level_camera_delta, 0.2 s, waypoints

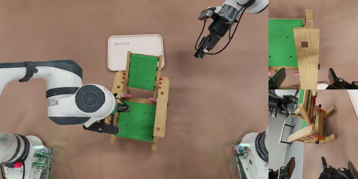R 263 815 458, -56 42 -71, -3 85 53, 55. L -109 825 232, 3 98 21, -99 0 16, 84. Camera 1034, -2 94 35, 100 2 0

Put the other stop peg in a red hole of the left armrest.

R500500500500500500501 L499476497500500500501
